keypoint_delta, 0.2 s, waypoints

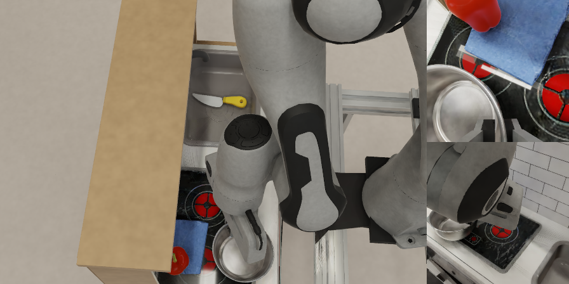R 36 987 282, -6 97 -24, -36 21 91, 4. Camera 1033, 0 91 42, 100 0 0

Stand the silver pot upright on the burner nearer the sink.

R498499500500501505503499497
